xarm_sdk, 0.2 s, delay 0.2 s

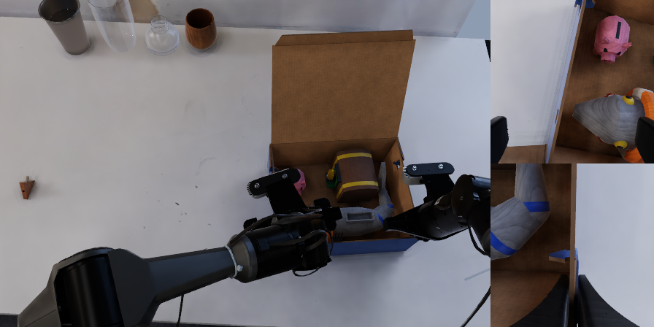R 262 -311 82, 11 2 -99, 12 -99 -1, 5. L 252 -68 115, 42 2 -91, 31 -94 12, 94. Camera -3 3 857, 44 1 -90, 5 -100 2
right.set_servo_cartesian([261.9, -310.5, 81.7, -179.7, -6.5, 6.9])
right.set_gripper_position(43)
left.set_servo_cartesian([252.1, -67.7, 114.7, 172.2, -23.4, 21.4])
left.set_gripper_position(797)

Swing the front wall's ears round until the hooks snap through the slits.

right.set_servo_cartesian([264.7, -310.5, 81.5, -179.8, -7.5, 6.9])
right.set_gripper_position(0)
left.set_servo_cartesian([229.2, -74.6, 123.5, 167.6, -13.2, 31.6])
left.set_gripper_position(800)
